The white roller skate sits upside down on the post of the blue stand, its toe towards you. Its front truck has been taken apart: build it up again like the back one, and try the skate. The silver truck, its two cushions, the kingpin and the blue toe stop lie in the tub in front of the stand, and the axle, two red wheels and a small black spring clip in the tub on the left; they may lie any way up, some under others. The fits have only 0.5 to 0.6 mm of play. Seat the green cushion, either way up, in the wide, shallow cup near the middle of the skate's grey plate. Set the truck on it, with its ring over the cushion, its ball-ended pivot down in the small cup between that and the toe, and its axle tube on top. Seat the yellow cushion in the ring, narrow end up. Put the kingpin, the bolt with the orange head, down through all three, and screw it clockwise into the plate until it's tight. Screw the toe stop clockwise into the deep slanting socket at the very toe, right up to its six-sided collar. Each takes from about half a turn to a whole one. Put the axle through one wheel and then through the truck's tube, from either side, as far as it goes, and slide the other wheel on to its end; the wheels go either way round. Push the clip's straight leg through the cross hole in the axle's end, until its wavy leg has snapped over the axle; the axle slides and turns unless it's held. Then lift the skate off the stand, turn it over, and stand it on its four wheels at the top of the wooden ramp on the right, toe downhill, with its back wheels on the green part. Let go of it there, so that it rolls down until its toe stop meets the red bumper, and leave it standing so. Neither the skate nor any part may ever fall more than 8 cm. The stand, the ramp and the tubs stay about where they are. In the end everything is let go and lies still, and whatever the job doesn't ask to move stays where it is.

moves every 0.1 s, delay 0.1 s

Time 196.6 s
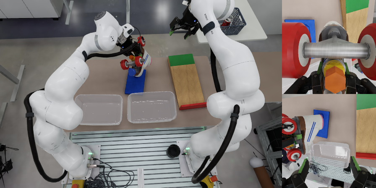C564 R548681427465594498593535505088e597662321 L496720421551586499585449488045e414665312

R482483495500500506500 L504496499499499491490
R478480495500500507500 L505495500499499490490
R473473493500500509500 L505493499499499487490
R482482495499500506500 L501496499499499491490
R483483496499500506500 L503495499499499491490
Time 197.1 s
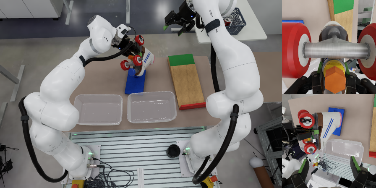C564 R538670423454589498589546505088e596662322 L497717421565576499575435489045e411663310

R478479496500500508500 L505494499498499489490
R473472493500500509500 L505493500498499486490
R483482495500500506500 L501496500499499491490
R493494499 L503493500499499488490
L506489499498499483490
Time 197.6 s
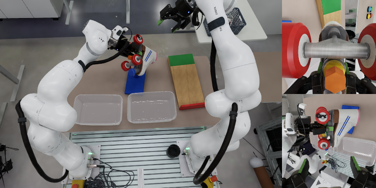C564 R529660420445583497583555504088e595663323 L498715420577564498563423489045e409663309

L506489498498499478490
L503492498498499480490
L505488498498499480490
L505487499497499480490
L504488500497499479490
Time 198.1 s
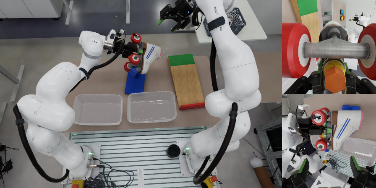C564 R528660420444583497583556504088e595663323 L501710419594534498534406490045e407662309

L504490500497499480490
L504490500497499480490
L505488500498499480490
L504488500498499479490
L503489501497499479490
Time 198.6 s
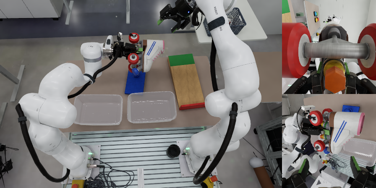C564 R528660420444583497583556504088e595663323 L504705418600500498500400492045e408663312

L503489500497499479490
L503489501497499480490
L503489500497499480490
L502489501497499480490e504508515
L501490501497499480490e504509517
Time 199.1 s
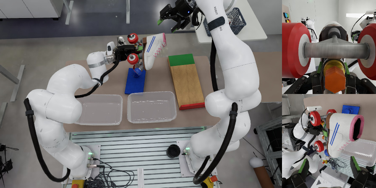C564 R528660420444583497583556504088e595663323 L506700418595469499469405493045e411666317

L501490501497499480490
L502489501497500479490
L504490500497500480490
L501494502498499488490
L500495503498499490490
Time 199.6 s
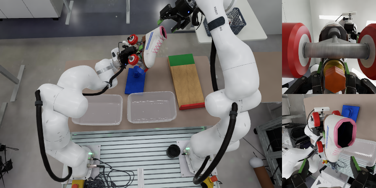C564 R528660420444583497583556504088e595663323 L508695417577436500437423494045e416672326

L499492502497500488490
L501493501497500486490
L503497502497500487490
L500493503498500486490
L499492502498500487490
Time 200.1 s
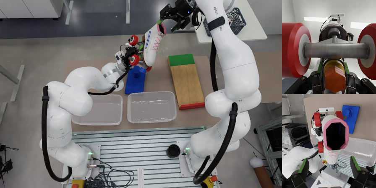C564 R528660420444583497583556504088e595663323 L509692417565424501424435494045e419676330

L501499503498500494490
L499501503
L498499503
L499500502
hold
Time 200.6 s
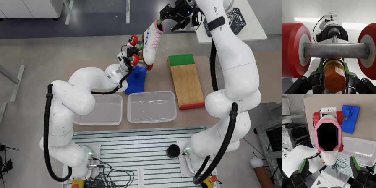C564 R528660420444583497583556504088e595663323 L509690417556417501417444495045e421679333

hold
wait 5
R493511501499501500500
R485522501499502500500
R481527501
R486521500
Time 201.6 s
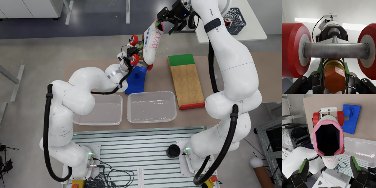C564 R524666420444583497583556503088e595662321 L509690417556417502417444495045e421679333

R492515499
R496509500
R495508500
R495507500
R495509500
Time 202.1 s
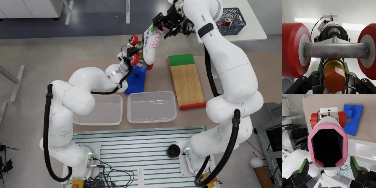C564 R520672420444583497583556502088e594661317 L509690417556417502417444495045e421678333

R496508500
R497506499
R496506500
R496506500
R497505500
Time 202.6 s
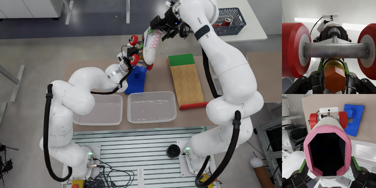C564 R518676420444583497583556502088e594661316 L509690417556417502417444495045e421678333

R499503500
hold
R501500500500500499460
R501500500500500499460
R501499500500500500460
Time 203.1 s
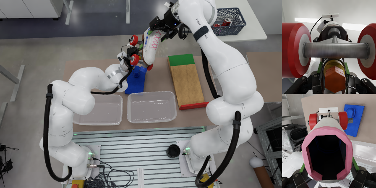C564 R517677420444583497583556503079e594661316 L509690417556417502417444495045e421678333

R500499500500500500460
R500500500500500500460
R500500500500500500460
R500500500500500500460
L500500500500500500518
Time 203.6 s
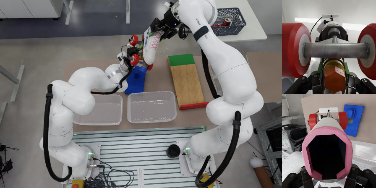C564 R517677420444583497583556503064e594661316 L509690417556417502417444495045e421678332

L500500500500500500518
L500500500500500500518
R500498501 L500503501500499500511
R500495500 L494516501
R499494500 L488525500
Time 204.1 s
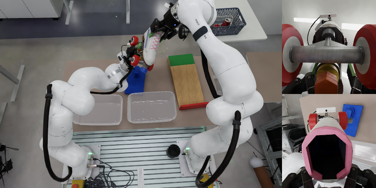C564 R518678420445583497583555503064e594661316 L508689417555417502417445495063e421678333

R507485499 L484529499
R515475500 L485526499
R527481503500500498490 L493515499
R531495506501499495490 L499507498
R529516509501499493490 L503501498
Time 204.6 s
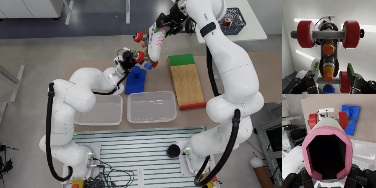C564 R525671421446584498584554503064e595661317 L502699417555416502417445495063e421681336

R526522510502499493490 L503502499
R519519507502499495490 L502503500
R521519506502500494490 L501503500
R523520506502500494490 L501502499e496500502
R522520506502500494490
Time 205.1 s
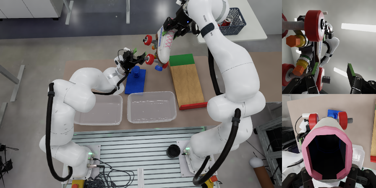C564 R538680425456590500589544506064e596661317 L502699417555417502417445495063e421681336

R521520508502499495490
R522520507502499494490
R522519505501499494490
R523520506502499494490
R523520506502499493490
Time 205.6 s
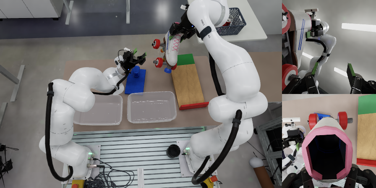C564 R549691430465593502593535508064e597661316 L503700417555417502417445495063e420681336

R522519506502500493490
R523519506502499494490
R523519507502499494490
R523519505502499493490
R523520506502499493490
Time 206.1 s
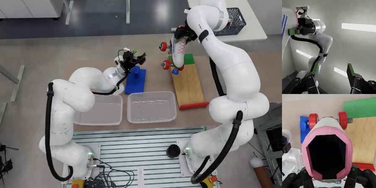C564 R560701434475597505596525509064e598660315 L503700417555417502417445495063e420681336

R523520506502499493490
R523518505502499494490
R524520506502499493490
R523520507502498493490
R522519505501498493490
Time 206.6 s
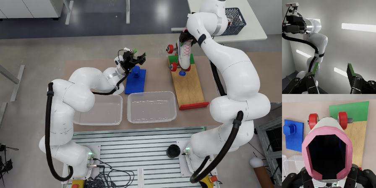C564 R570710438483598508598516511064e598660315 L503700417555417502417445495063e420681336

R524519506502499494490
R525519507502499493490
R522519505502499493490
R517524503501498494490
R512524503502498495490
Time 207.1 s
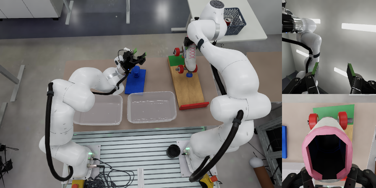C564 R582722442494599510599505512064e599660315 L503700417555417502417445495063e420681336

R511526502501499496490
R508514501501499497490
R504509500
R501509499
R501514498
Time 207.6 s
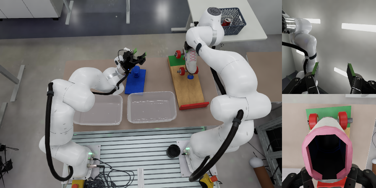C564 R585731443497599512599502513064e599660315 L503700417555417502417445495063e420681336

R501511499
R501507500
R501506499
R501507499
R501507499
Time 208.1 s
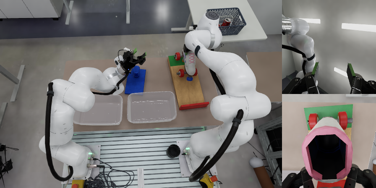C564 R585737443497599512599502513064e599660316 L503700417555417502417445495063e420681336

R501506500
R501504500
R502500499
R502499499
R501498499
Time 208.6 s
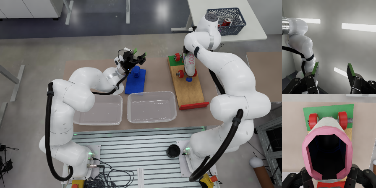C564 R585739443497599512599502513064e599660316 L503700417555417502417445495063e420681336

R501498499
R501498499
R501499498
hold
hold
hold
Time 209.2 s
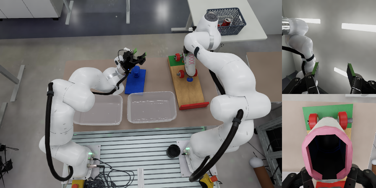C564 R586739443498599512599500514064e599660316 L503700417555417502417445495063e420681336

hold
R500505500
R500510500
R500514501501500500490
R500513502
R500507502
R500506501
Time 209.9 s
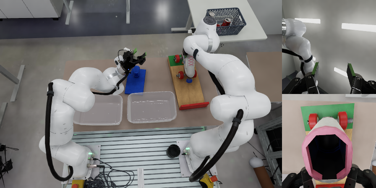C564 R586744443498599512599500514064e599660316 L503700417555417502417445495063e420681336

R500506501
R500507501
R500508501
R500508501
R500509500
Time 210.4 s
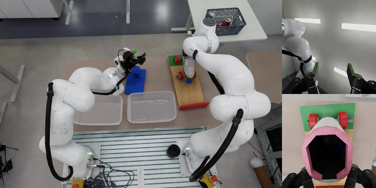C564 R586746443498599513599500514064e599660316 L503700417555417502417445495063e420681336

R500509499
R500509499
R500509500
R500509500
R500509500
R500509500
R500509500
R500509500
R500509500500500500525
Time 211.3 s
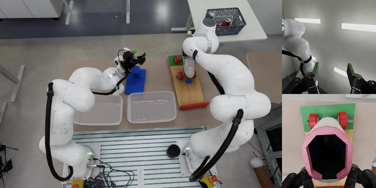C564 R586746443498599513599500514064e599660316 L503700417555417502417445495063e420681336

R500509500500500500525
R500509499500500500525
R500506499499500500517
R500501500500500500507
hold
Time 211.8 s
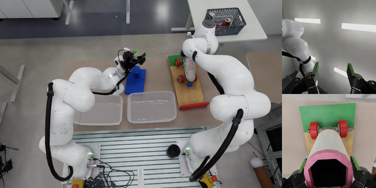C564 R586748443498599514599500514088e599660316 L503700417555417502417445495063e420681336

hold
hold
hold
R500485500
R500470500
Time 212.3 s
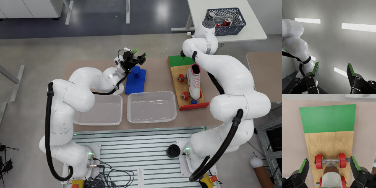C564 R586747443498599514599500514088e599660316 L503700417555417502417445495063e420681336

R500459498
R500462498
R500481499
R500494499
R500502499
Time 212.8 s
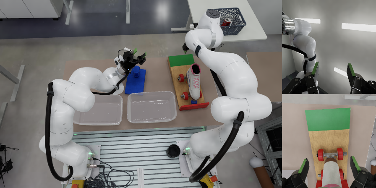C564 R586733443498599514599500514088e599660314 L503700417555417502417445495063e420681336

hold
hold
hold
hold
hold
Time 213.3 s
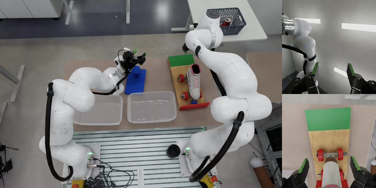C564 R586733443498599514599500514088e599660314 L503700417555417502417445495063e420681336

hold
hold
hold
hold
hold
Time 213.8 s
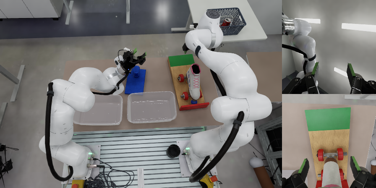C564 R586733443498599514599500514088e599660314 L503700417555417502417445495063e420681336

hold
hold
hold
hold
hold
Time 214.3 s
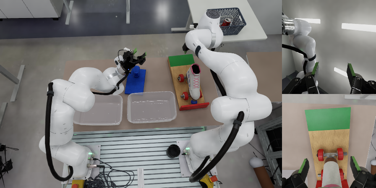C564 R586733443498599514599500514088e599660314 L503700417555417502417445495063e420681336

done
